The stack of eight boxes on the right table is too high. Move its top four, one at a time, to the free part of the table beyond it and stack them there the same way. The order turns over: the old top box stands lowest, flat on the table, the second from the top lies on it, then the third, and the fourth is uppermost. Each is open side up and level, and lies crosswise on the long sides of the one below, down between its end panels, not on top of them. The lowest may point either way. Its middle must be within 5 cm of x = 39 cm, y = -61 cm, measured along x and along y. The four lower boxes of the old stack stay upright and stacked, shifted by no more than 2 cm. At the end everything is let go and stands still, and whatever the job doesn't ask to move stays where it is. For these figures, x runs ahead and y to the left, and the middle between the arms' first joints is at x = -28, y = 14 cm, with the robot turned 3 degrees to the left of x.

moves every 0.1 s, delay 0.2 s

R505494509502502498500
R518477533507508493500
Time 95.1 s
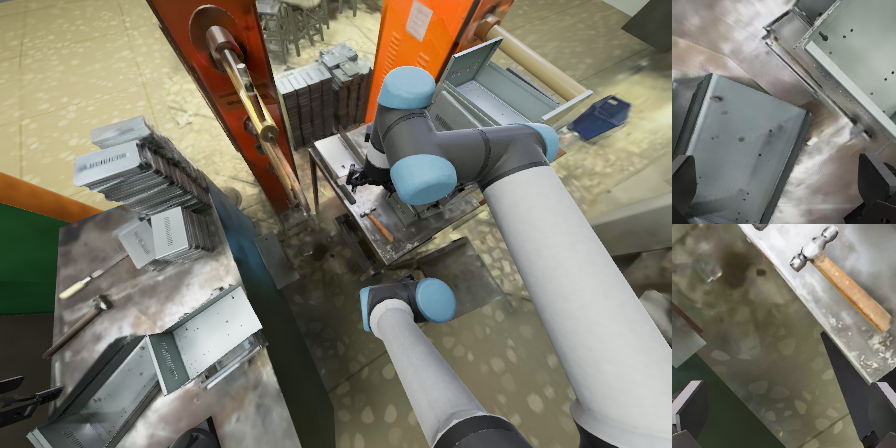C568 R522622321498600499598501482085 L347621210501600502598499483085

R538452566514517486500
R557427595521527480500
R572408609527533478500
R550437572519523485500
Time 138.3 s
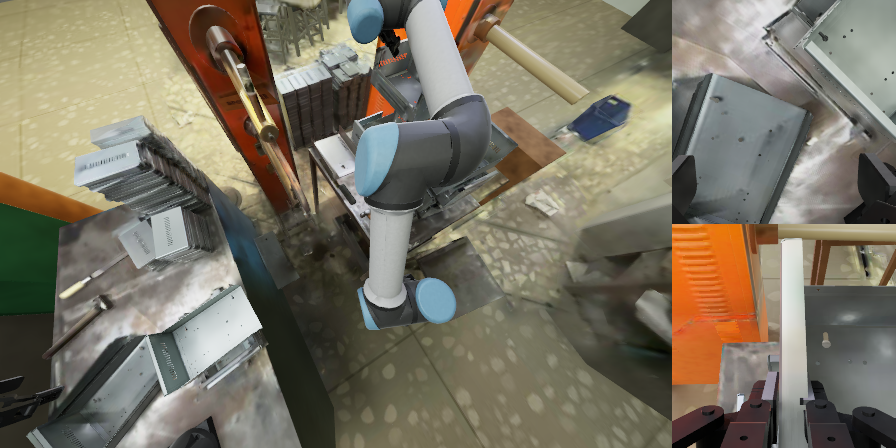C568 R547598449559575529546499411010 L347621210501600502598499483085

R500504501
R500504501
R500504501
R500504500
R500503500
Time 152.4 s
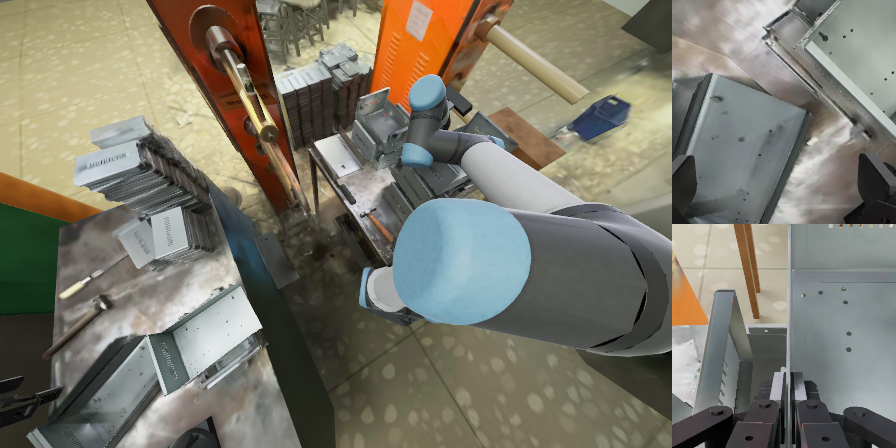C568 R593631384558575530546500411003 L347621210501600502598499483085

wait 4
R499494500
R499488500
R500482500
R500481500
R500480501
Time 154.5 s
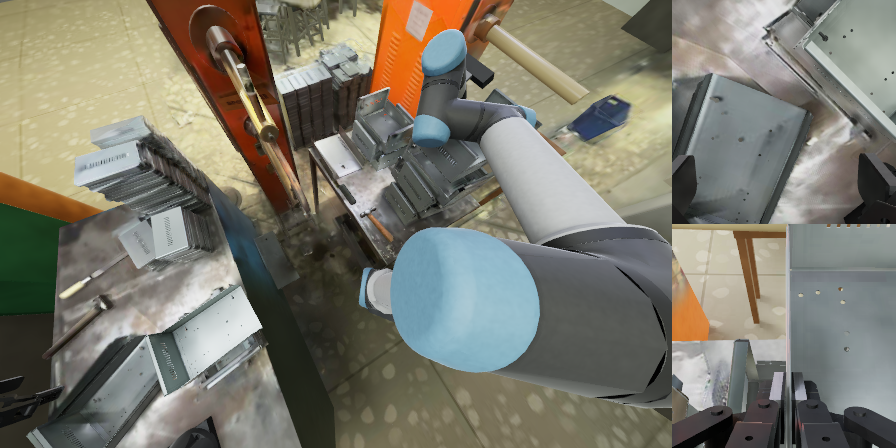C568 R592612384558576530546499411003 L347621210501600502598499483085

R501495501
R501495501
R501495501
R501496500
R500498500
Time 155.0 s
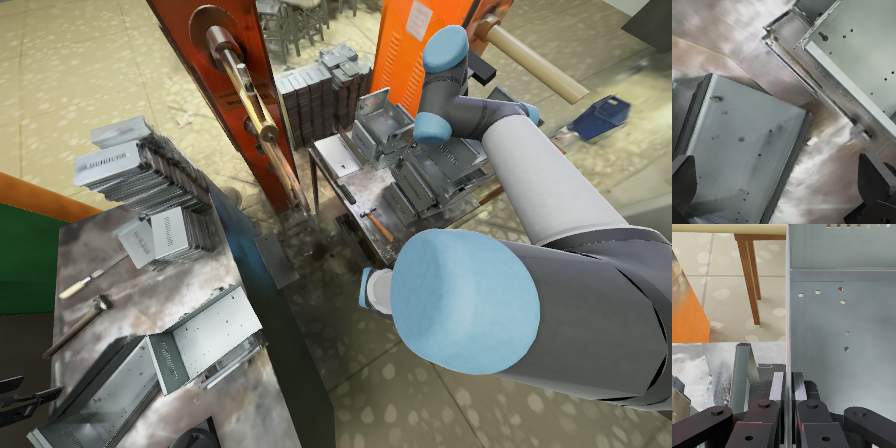C568 R592611384558576530546500411003 L347621210501600502598499483085

hold
hold
hold
R499499504
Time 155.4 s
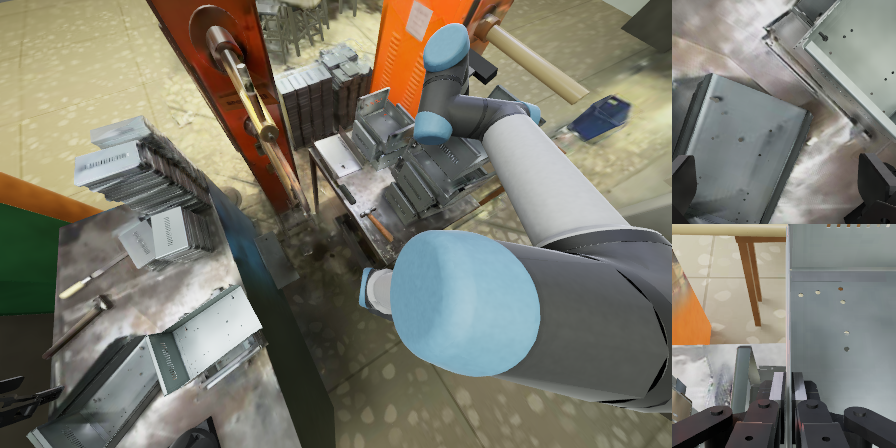C568 R592610384558575530546500411003 L347621210501600502598499483085

R496497516
R490496534
R483497552
R476499565499500501497
R468503575
R460508581
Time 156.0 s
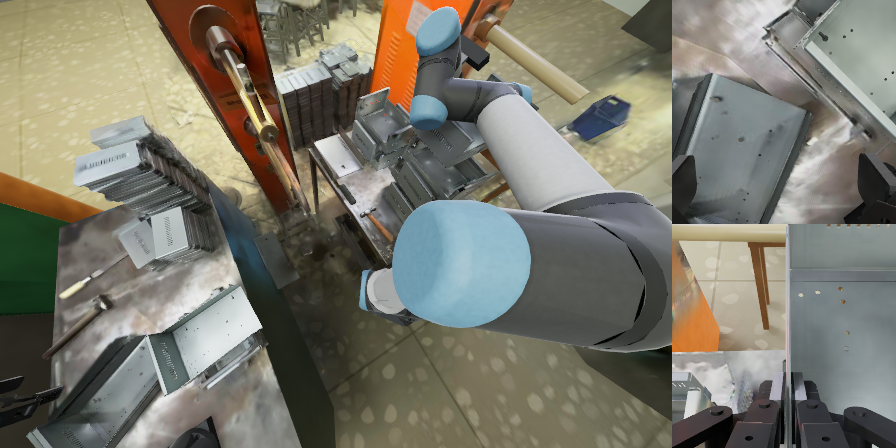C568 R588608400558575530546500411003 L347621210501600502598499483085

R452516582
R447522580
R443527574
R443531566499499499497
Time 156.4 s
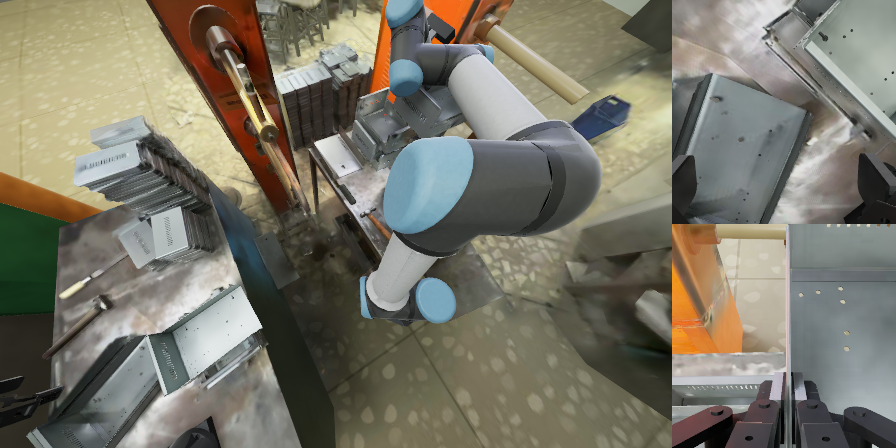C568 R572611429558576530546500411003 L347621210501600502598499483085

R445533554
R452531542
R461526530
R475518518
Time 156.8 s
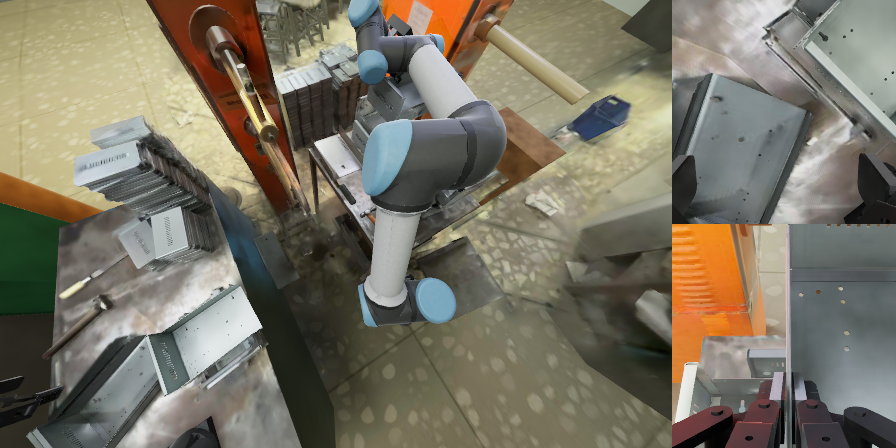C568 R553621451558576530547499412003 L347621210501600502598499483085

R489510508
R497505502
R499503500
R499503500
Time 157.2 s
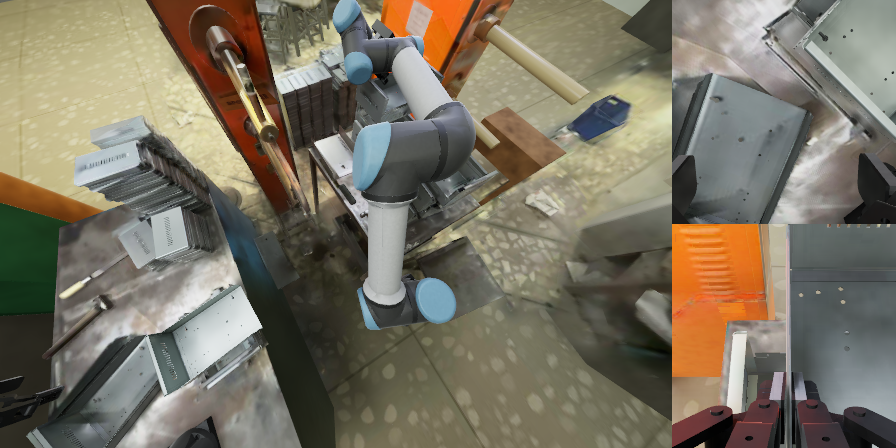C568 R547625455558576530547499412003 L347621210501600502598499483085

R499503500
R499503500
hold
hold
hold
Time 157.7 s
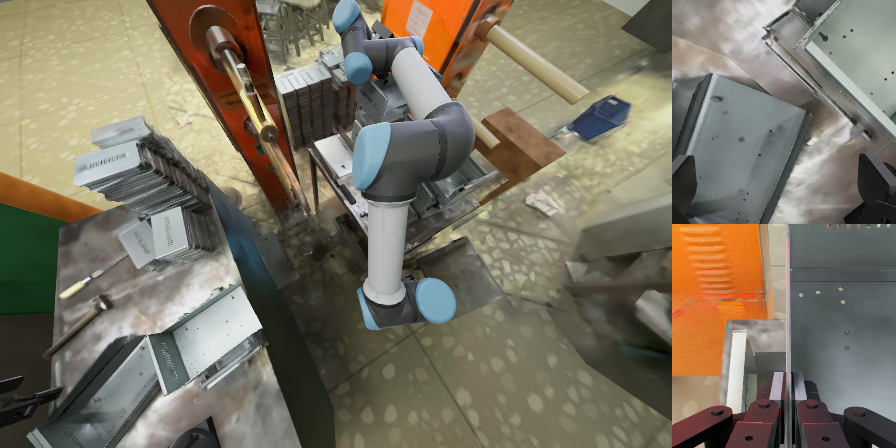C568 R547626455558576530547499412003 L347621210501600502598499483085

hold
R500507500
R500512500
R500517500
R500517500
R500517500
R500515500
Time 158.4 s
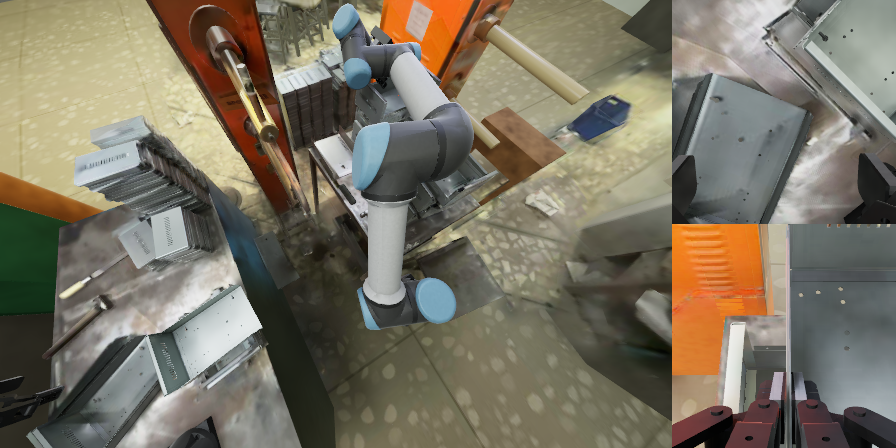C568 R547631455558576530547499412003 L347621210501600502598499483085

R500514500
R500509499
R500508499
R500508500
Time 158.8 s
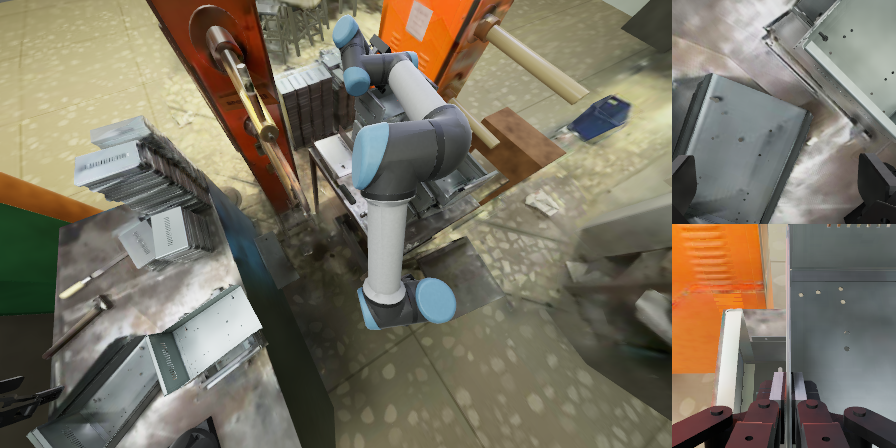C568 R547635455558576530547499412003 L347621210501600502598499483085

R500509500
R500509500
R500508500
R500508500
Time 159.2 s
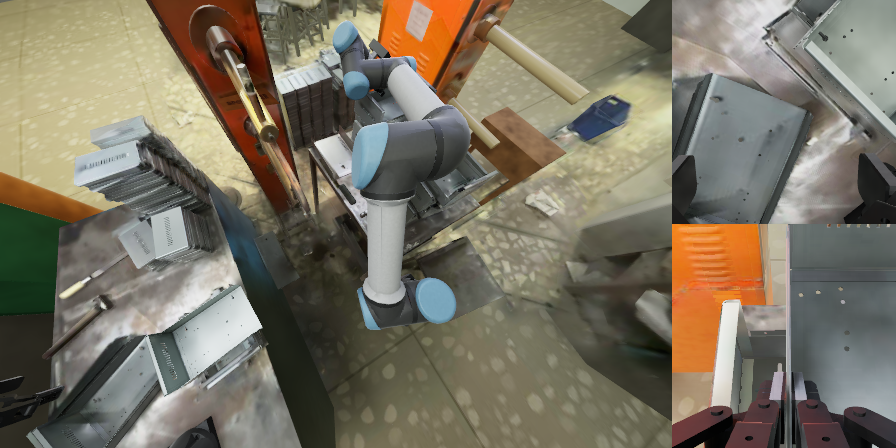C568 R547638455558576530547499412003 L347621210501600502598499483085

R500507500
R501507499
R500506500
R500506500
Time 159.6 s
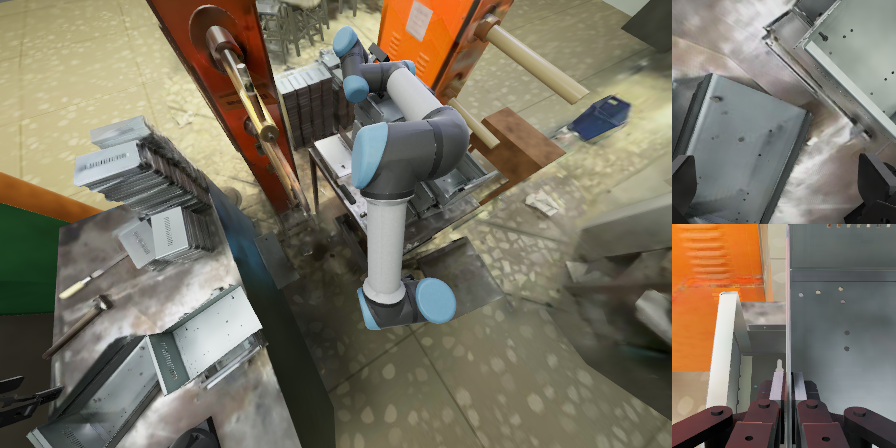C568 R547640455558576530547499412003 L347621210501600502598499483085

R500504500
R501504500
R501504500
R501503500
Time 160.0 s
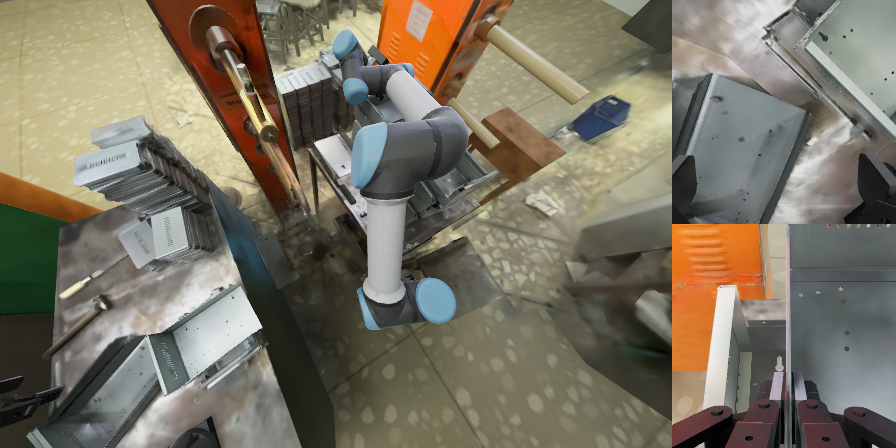C568 R547642455558576530547499412003 L347621210501600502598499483085

R501503500
R501503500
R501504500
R501504500
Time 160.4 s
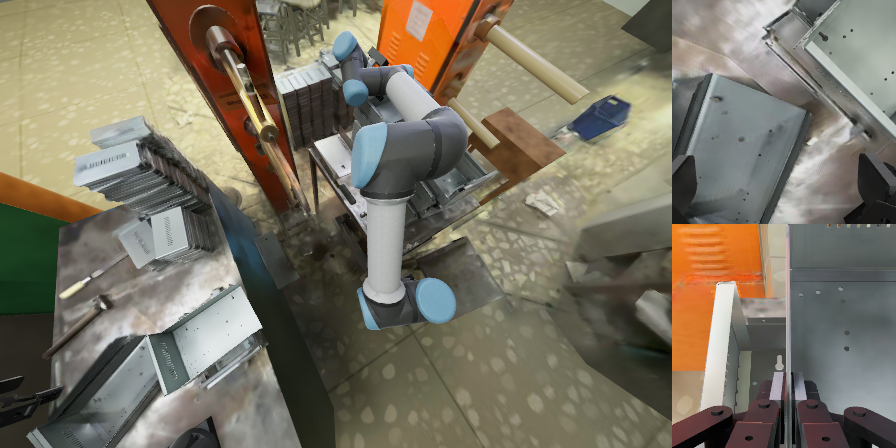C568 R547643455558576530547499412003 L347621210501600502598499483085

R501504500
R501503500
R501504499
R501504499
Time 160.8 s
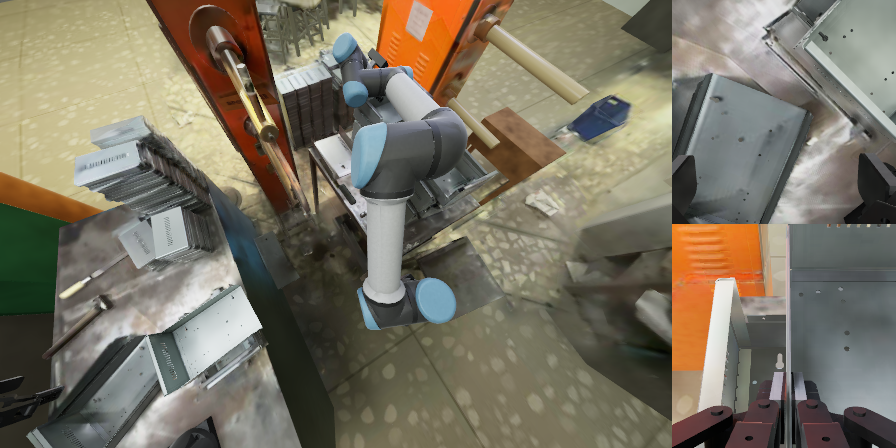C568 R547644455558576530547499412003 L347621210501600502598499483085

R501504500
hold
hold
hold
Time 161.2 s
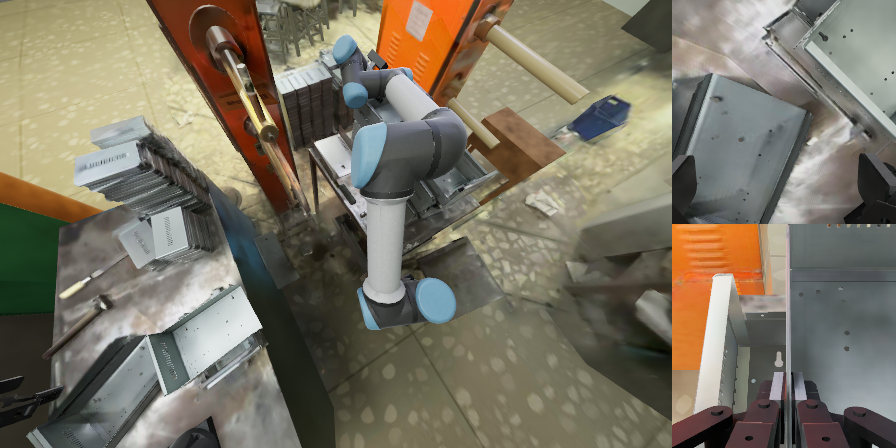C568 R547645455558576530547499412003 L347621210501600502598499483085

hold
R501500500500500500521
R501499500500500500521
R500499500500500500521
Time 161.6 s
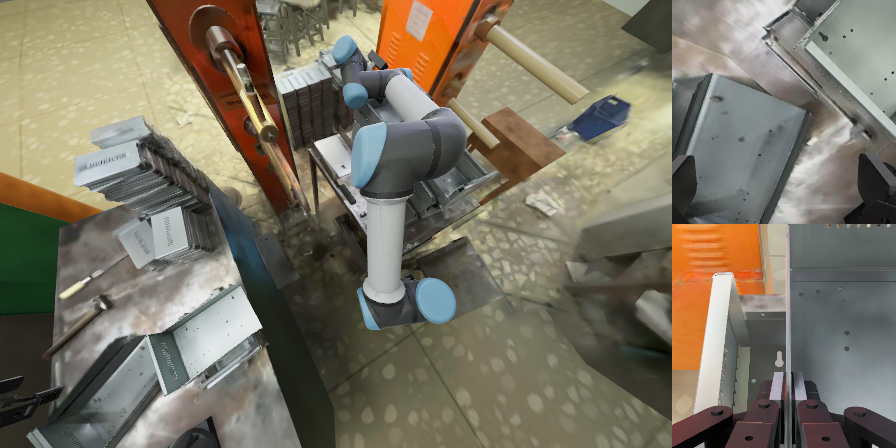C568 R547645455558576530547499412003 L347621210501600502598499483085

R500499500500500500509
R499493499
R498487498
R497482498
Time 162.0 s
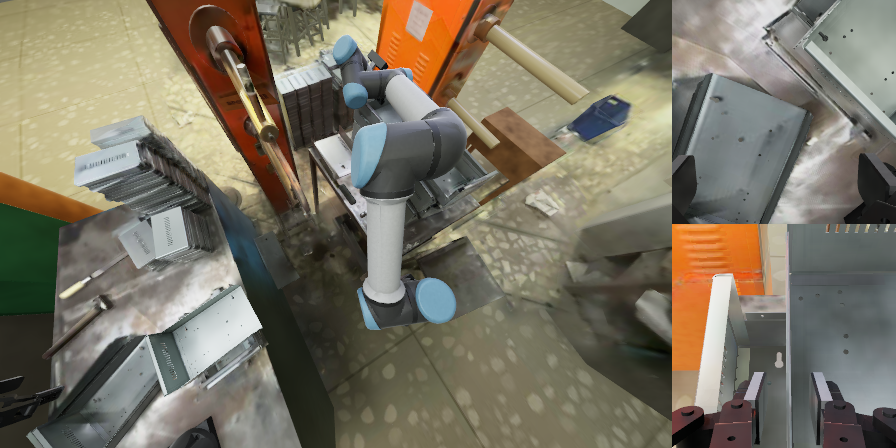C568 R547645455558576530547499412024 L347621210501600502598499483085

R496482498
R495481498
R495481498
R496485499
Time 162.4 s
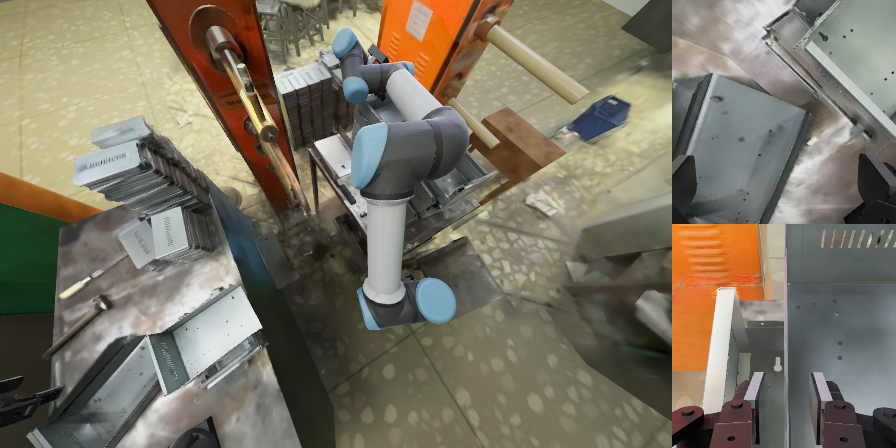C568 R546639455558576530547498412024 L347621210501600502598499483085

R497491499
R498496499
R498497499
R498498499
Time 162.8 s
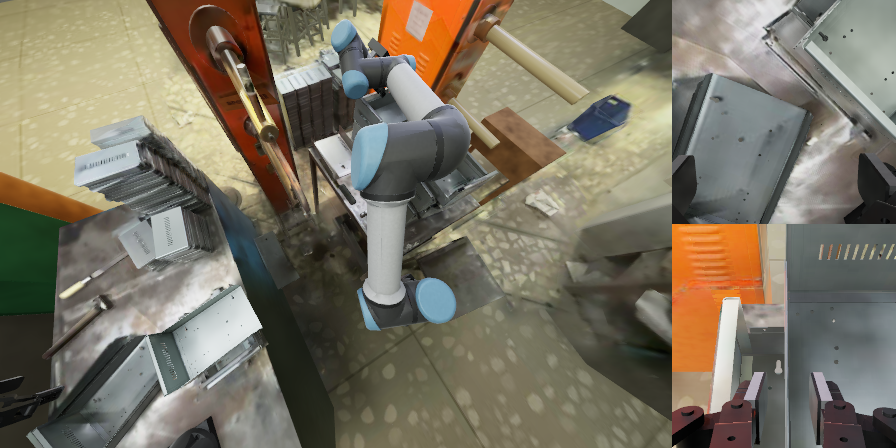C568 R546636454558576530547499412024 L347621210501600502598499483085

R498498499
R498498500
hold
hold
hold
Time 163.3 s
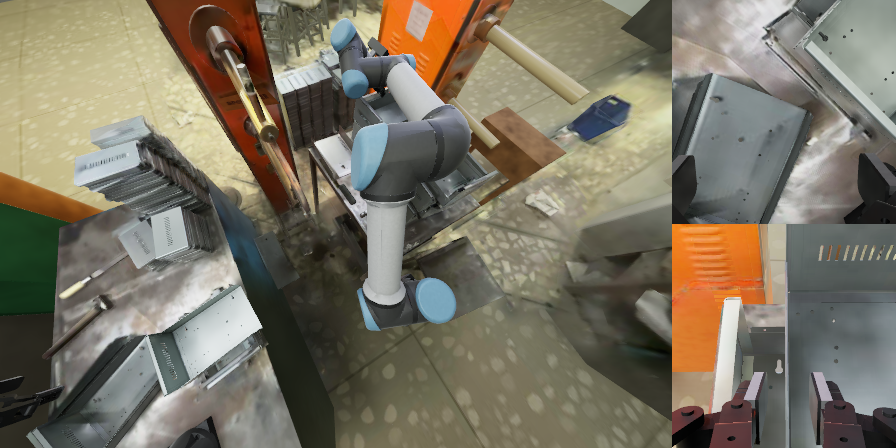C568 R545635454558576530547499412024 L347621210501600502598499483085

hold
R498495498500500500540
R496490497500500500540
R494485497500500500540
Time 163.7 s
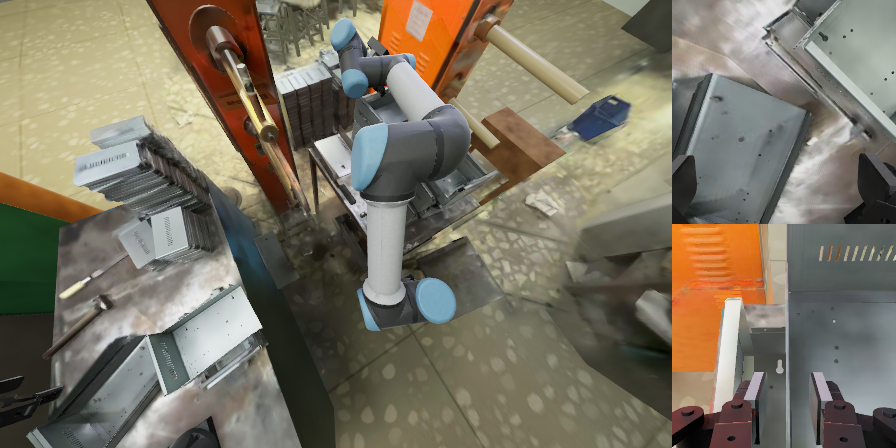C568 R545635454558576530547499412025 L347621210501600502598499483085

R494484497500500500540
R494483497500500500536
R496488498500500500525
R496488498501500500513
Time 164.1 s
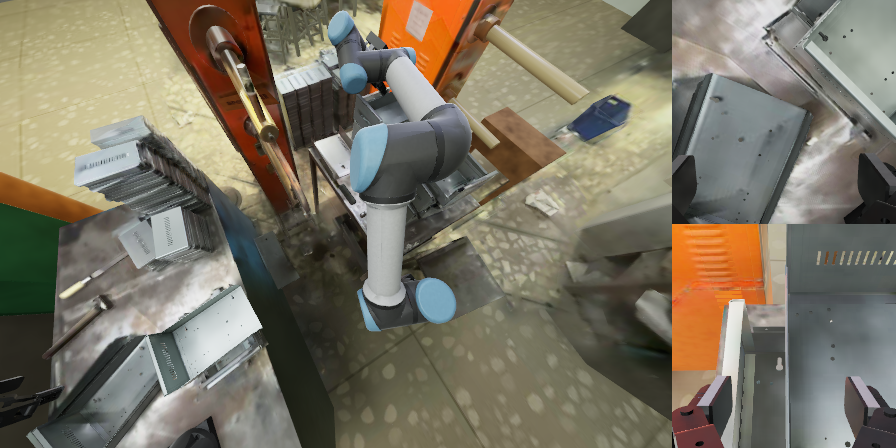C568 R543630453558576530547498412072 L347621210501600502598499483085

R496487498
R494483497
R494483497
R494483496
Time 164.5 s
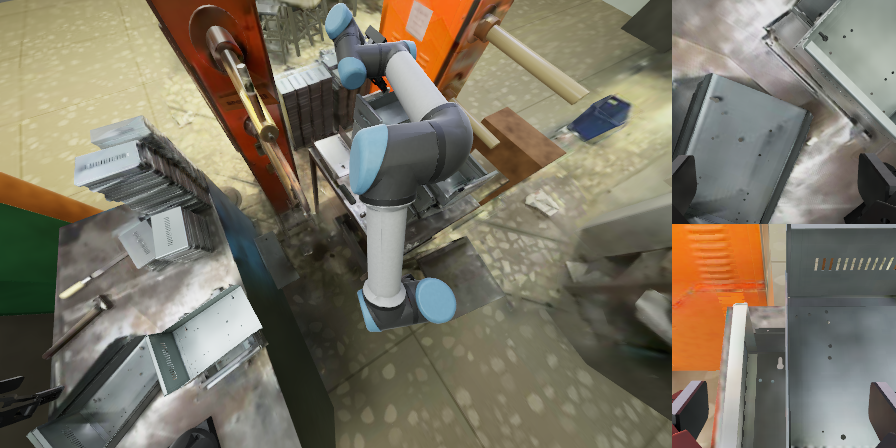C568 R541626452558576530547499412085 L347621210501600502598499483085

R497488498
R499493499
R500497500
hold
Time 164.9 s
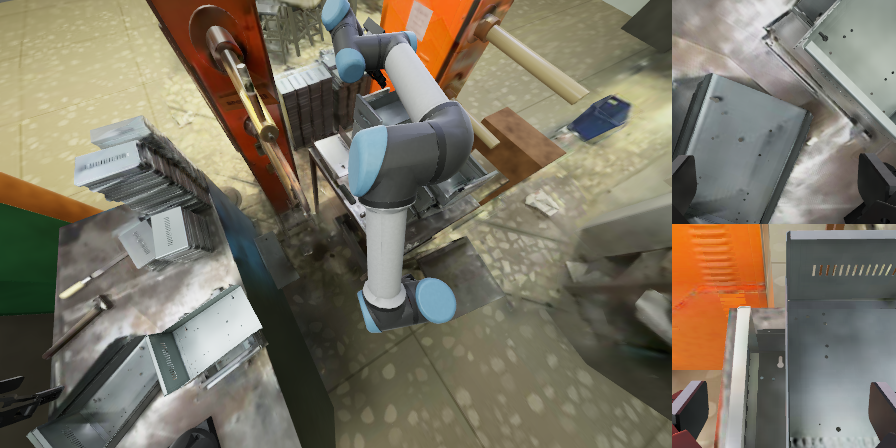C568 R540622451558576530547499412085 L347621210501600502598499483085

hold
hold
hold
hold
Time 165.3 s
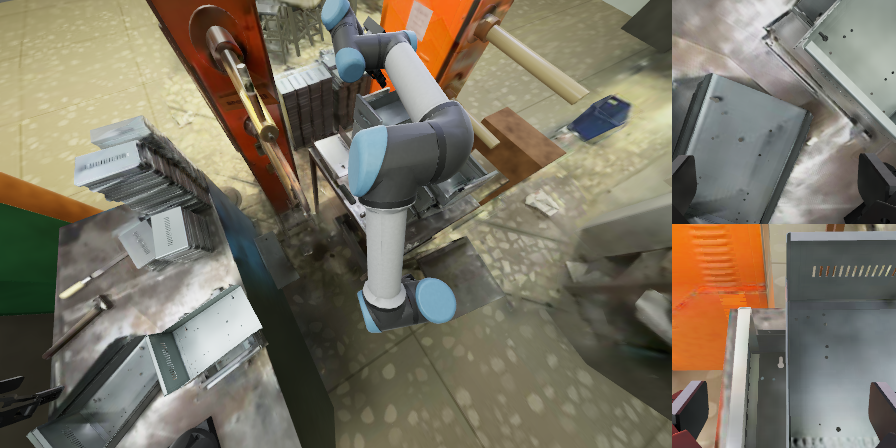C568 R540622451558576530547499412085 L347621210501600502598499483085

hold
hold
hold
hold
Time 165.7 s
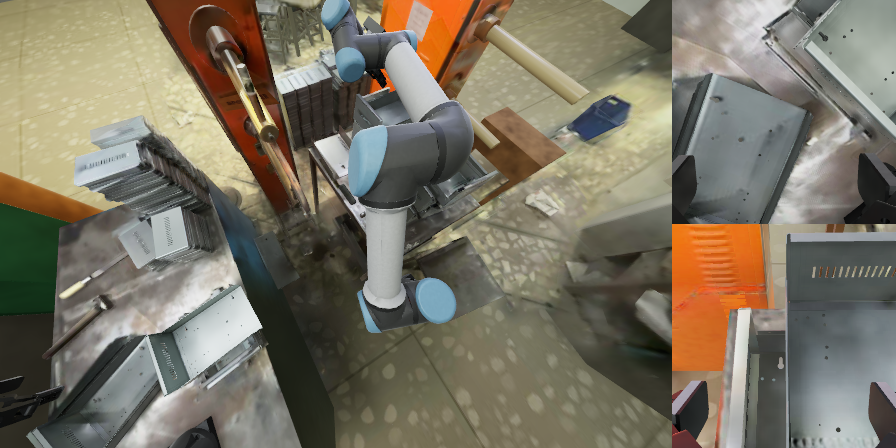C568 R540622451558576530547499412085 L347621210501600502598499483085

hold
hold
hold
hold
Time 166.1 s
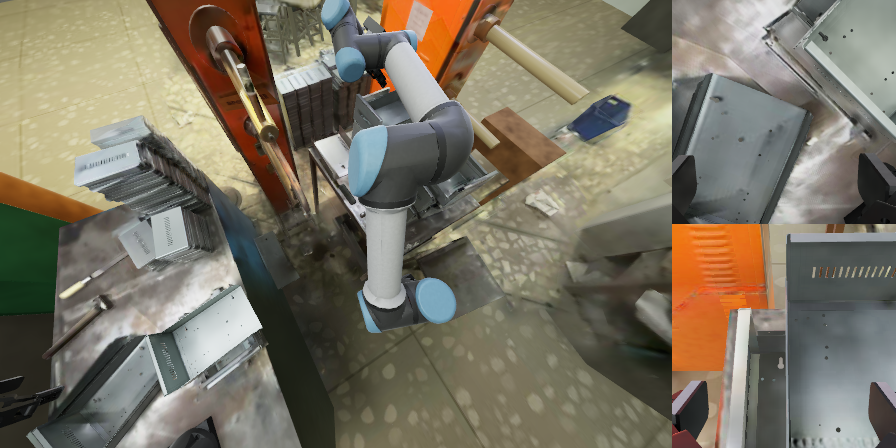C568 R540622451558576530547499412085 L347621210501600502598499483085

done
